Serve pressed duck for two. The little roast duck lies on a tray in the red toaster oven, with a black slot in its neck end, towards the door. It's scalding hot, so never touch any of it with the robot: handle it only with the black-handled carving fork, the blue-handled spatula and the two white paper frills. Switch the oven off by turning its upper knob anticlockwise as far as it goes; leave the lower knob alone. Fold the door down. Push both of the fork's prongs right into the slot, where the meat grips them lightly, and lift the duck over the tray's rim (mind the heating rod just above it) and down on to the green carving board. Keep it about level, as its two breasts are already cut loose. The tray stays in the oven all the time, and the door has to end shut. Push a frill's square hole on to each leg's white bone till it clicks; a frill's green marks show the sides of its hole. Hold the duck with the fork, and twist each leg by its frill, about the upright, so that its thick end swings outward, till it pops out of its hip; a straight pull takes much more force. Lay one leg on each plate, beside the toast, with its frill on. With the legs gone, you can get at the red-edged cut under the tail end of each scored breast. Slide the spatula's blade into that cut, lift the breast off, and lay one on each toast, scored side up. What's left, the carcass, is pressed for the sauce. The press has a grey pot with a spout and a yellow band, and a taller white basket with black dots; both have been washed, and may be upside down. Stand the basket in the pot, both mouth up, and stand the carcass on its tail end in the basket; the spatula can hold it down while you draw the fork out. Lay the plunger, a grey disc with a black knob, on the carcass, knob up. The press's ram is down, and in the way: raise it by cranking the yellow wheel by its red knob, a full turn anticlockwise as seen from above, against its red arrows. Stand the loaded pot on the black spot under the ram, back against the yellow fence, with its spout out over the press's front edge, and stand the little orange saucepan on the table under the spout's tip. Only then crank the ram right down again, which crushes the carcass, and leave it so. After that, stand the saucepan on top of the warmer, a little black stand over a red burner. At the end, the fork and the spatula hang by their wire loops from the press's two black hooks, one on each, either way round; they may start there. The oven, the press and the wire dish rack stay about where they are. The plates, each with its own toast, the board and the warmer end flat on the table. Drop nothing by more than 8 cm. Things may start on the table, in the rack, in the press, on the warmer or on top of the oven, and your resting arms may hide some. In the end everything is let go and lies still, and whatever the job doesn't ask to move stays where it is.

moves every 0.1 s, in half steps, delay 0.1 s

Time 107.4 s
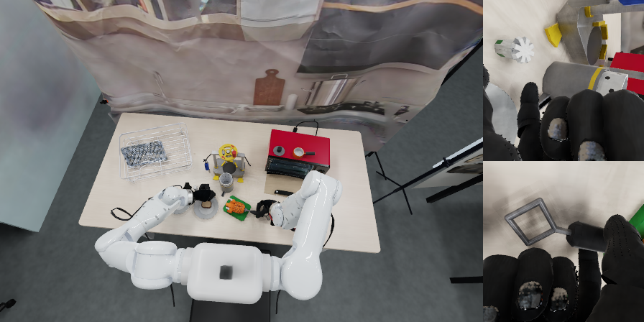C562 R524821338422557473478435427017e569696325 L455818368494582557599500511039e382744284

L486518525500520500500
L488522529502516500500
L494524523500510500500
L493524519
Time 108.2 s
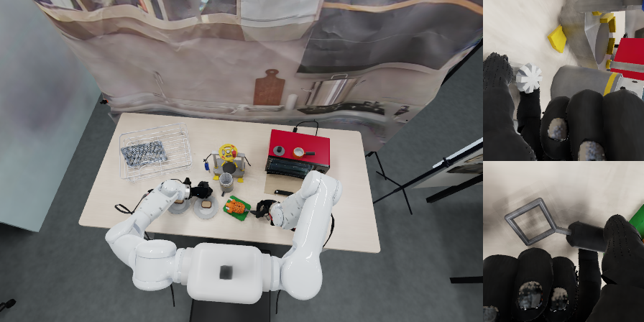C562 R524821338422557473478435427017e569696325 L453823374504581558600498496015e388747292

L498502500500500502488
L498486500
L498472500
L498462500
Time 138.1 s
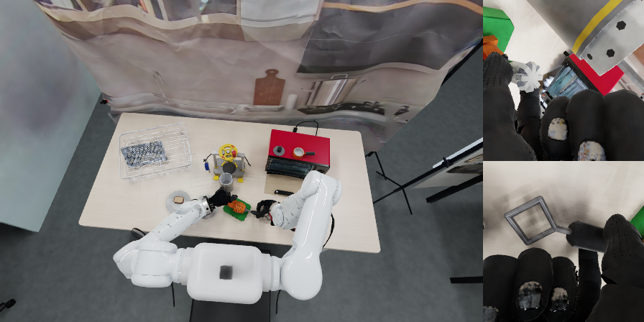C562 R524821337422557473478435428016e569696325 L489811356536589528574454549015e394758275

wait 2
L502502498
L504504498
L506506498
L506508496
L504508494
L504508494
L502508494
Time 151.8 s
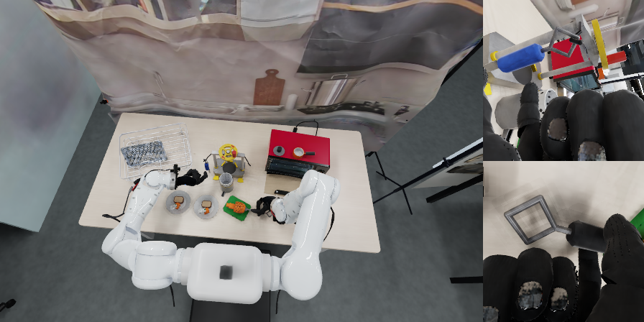C562 R525821340426557463488435425016e568695326 L448790387525546585596494474040e386747288

L511498509503514508500e500484532
L507498510503514510500
L507500510503512510500
L509498507502508506500
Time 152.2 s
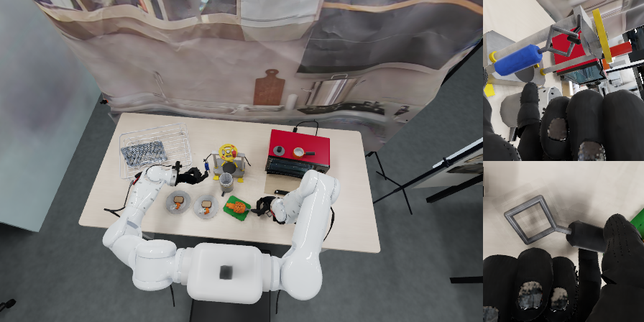C562 R525821340426557463488435425016e568695326 L449790389530546584594501466040e387745293

L504500502
Le494490506
L500504496e494490504
L498504498
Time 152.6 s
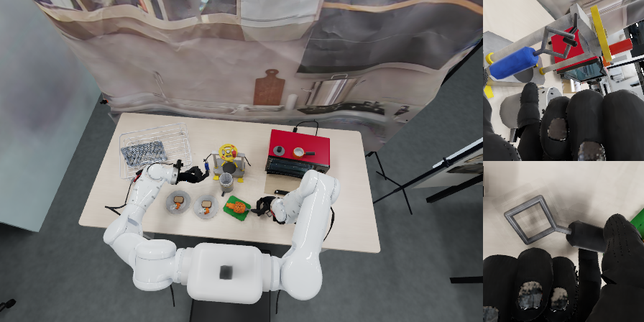C562 R525821340426557463488435425016e568695326 L450789389531545583593502464040e387744295

hold
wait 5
L517508511
L536516523498502498500
L534516528
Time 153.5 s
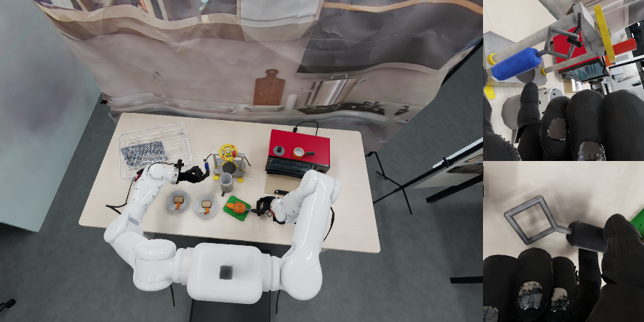C562 R525821340426557463488435425016e568695326 L452791391531546583593502463040e388744297

L518516527
L505510516500498500460e507492518
L502504504500500500460e497492508
L498502498500500502485
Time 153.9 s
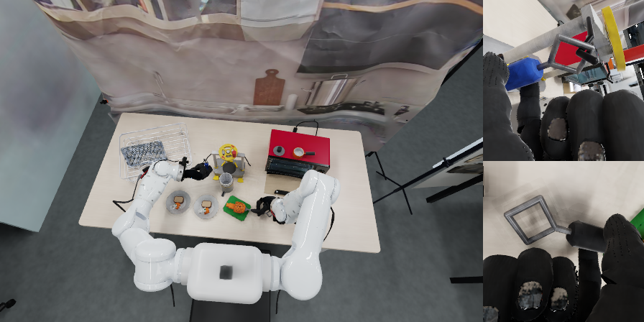C562 R525821340426557463488435425016e568695326 L456793395532546583593501463018e393745301

L500500500500500500485
L500500500500500500485
L491486489
L482468477
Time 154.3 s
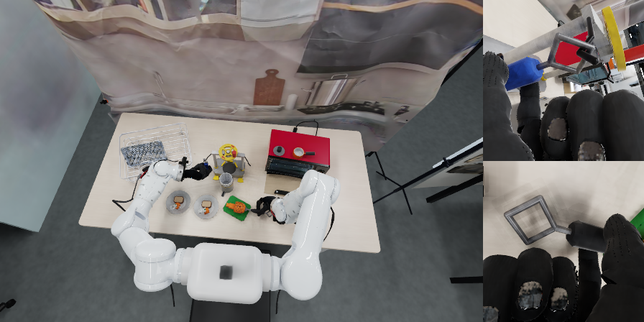C562 R525821340426557463488435425016e568695326 L455793395532546583593501463018e392744301

L474472470
L476486468
L478496468e466476476
L487494483e477478490
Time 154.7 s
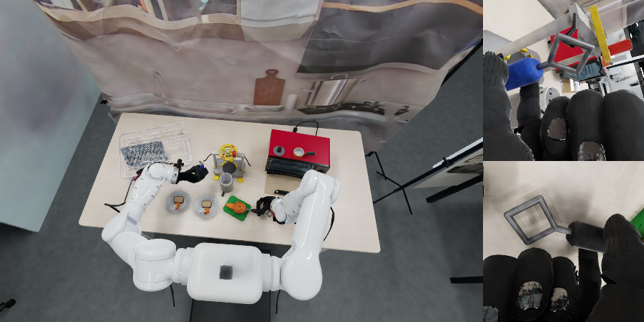C562 R525821340426557463488435425016e568695326 L450789389532546583593501464018e386742296

L491500485
L493498484
L489500483
L489498487
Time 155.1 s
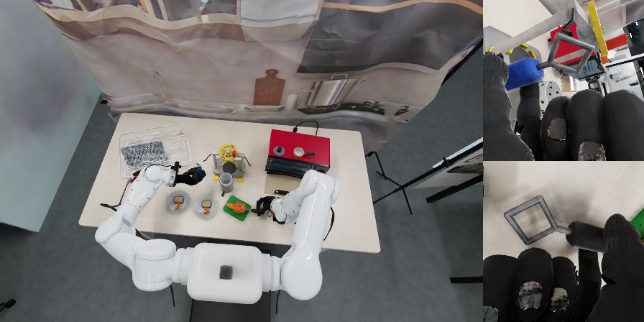C562 R525821340426557463488435425016e568695326 L448789386532546583593502463018e382739294

L491496489
L491496489
L491498489
L493498492
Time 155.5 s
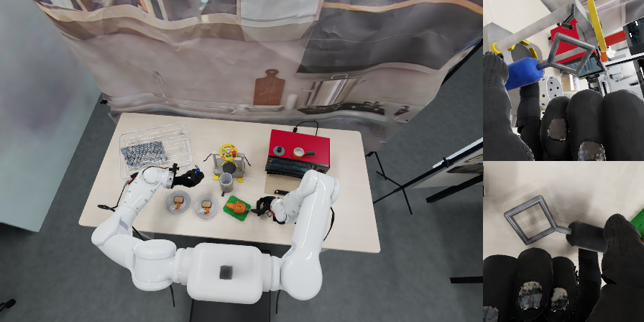C562 R525821340426557463488435425016e568695326 L446788383532546583593502463018e380737291

L498498496e492488501
Le494490504
hold
hold
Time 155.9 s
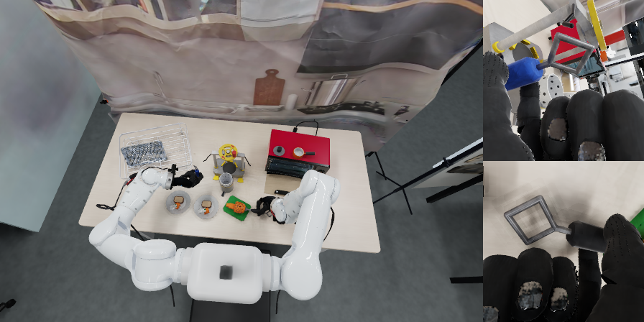C562 R525821340426557463488435425016e568695326 L445788383532546583593502463018e379736291

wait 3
L506502494490488497490
L511506485479478493490
L514512477473474494490
L514510477473474494490
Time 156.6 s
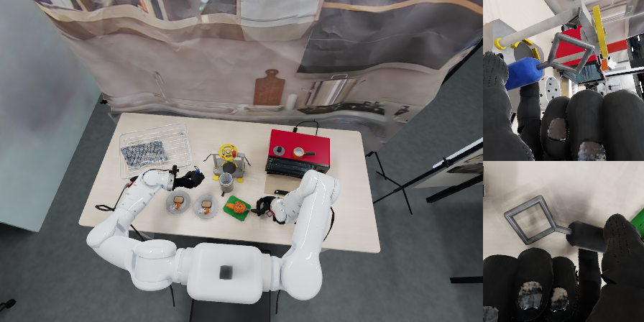C562 R525821340426557463488435425016e568695326 L447789381524553581596496474018e377735288

L514508477475474492490
L514510477475474492490
L514510475473474492490
L514508477473474492490
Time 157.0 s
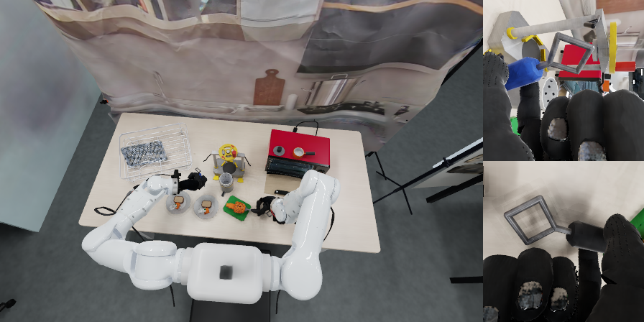C562 R525821340426557463488435425016e568695326 L449791377512567573599487496018e375734284

L514508477475474494490
L514508477475474494490
L516508477475474492490
L515508479475474492490
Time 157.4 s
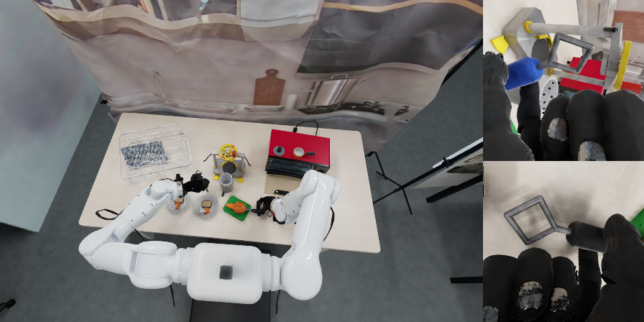C562 R525821340426557463488435425016e568695326 L452793373502579561597483519018e374734280

L515510479473474492490
L517508479473474492490
L518508479475474492490
L518506479475474492490
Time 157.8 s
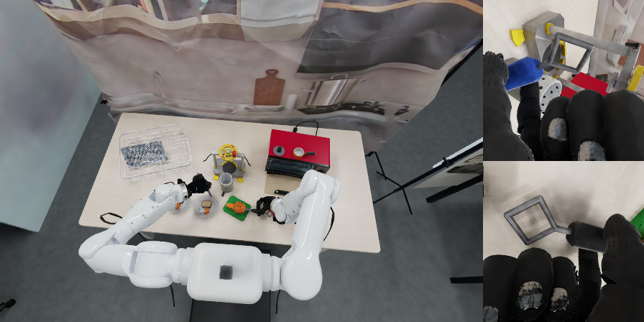C562 R525821340426557463488435425016e568695326 L454795369496589544589483542018e374735278

L517508479475474492490
L517506479475474492490
L517506479475472492490
L517506481475474492490
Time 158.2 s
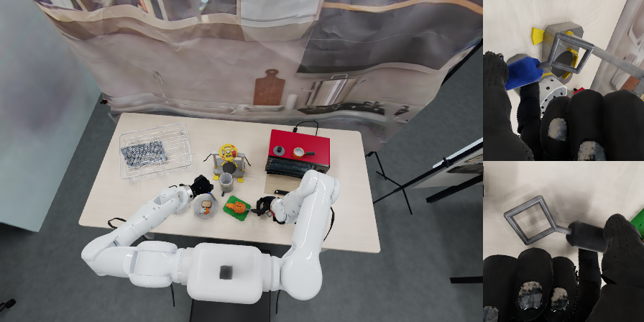C562 R525821340426557463488435425016e568695326 L456797366494596528580487559018e375738276

L517506481475474492490
L517506481475474492490
L519506481475474492490
L517506483477472492490
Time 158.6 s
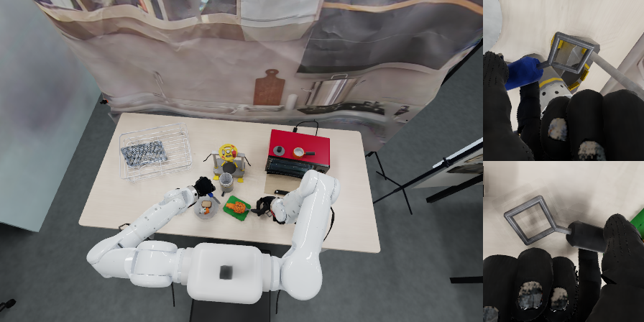C562 R525821340426557463488435425016e568695326 L460799361496600506563498577018e379743274

L517506483477472490490
L517506481475472490490
L515506483475472492490
L515504483475474492490
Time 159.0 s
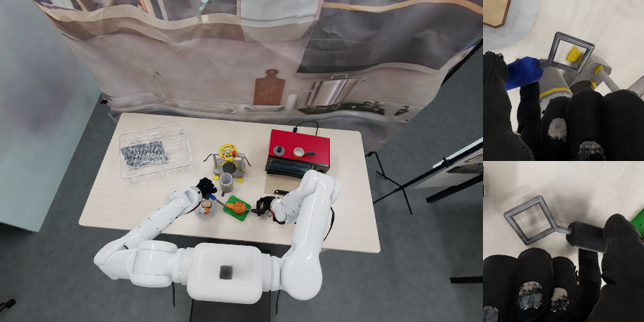C562 R525821340426557463488435425016e568695326 L462801357502599490548508587018e382747273

L515506483475474492490
L515506485475472492490
L517506483475472492490
L515504485477472492490
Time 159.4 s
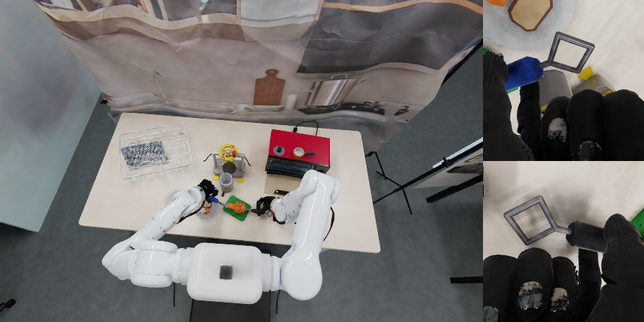C562 R525821340426557463488435425016e568695326 L465803353512595470529525592018e388753273

L513512489481478489490
L511520491485484489490
L506524494487488493490
L502520498492494497490
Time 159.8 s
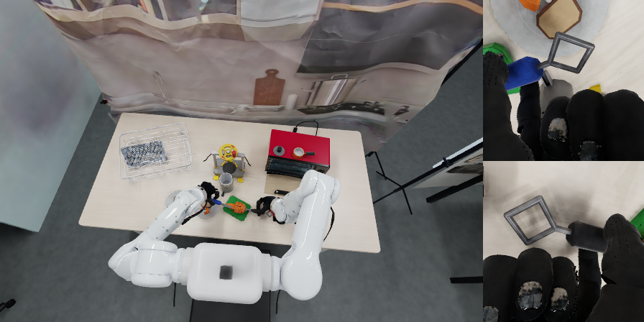C562 R525821340426557463488435425016e568695326 L468805350523589461518536592018e392756272

L500518500
L500516502500498496490
L504516500
L502518498498500496490
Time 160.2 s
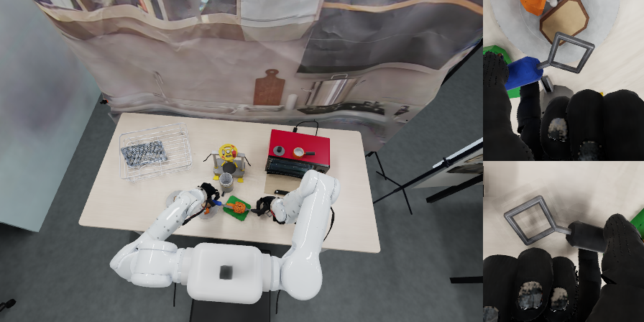C562 R525821340426557463488435425016e568695326 L468809350526588460516537591018e393757272

L502514500
L500510500
hold
hold
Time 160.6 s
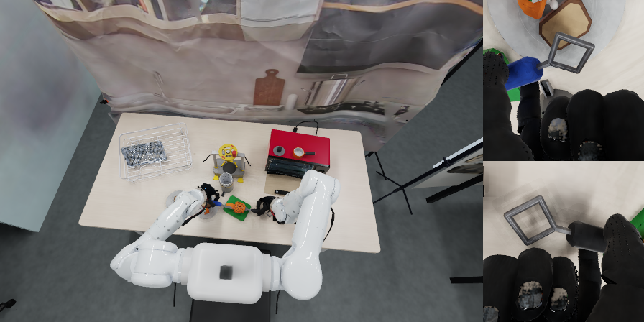C562 R525821340426557463488435425016e568695326 L468811350527587459517538591018e393758271

hold
L504498498504500500490
L506492496510500501490
L512490493510500503490
L512494493506500504490
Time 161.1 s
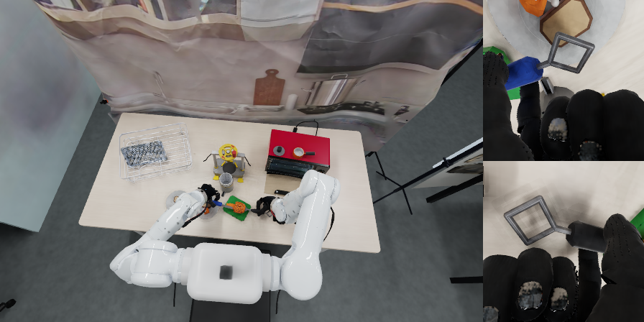C562 R525821340426557463488435425016e568695326 L468810350527589463516534593018e393758270

L514498495
L516500495
L512498497
L512498497
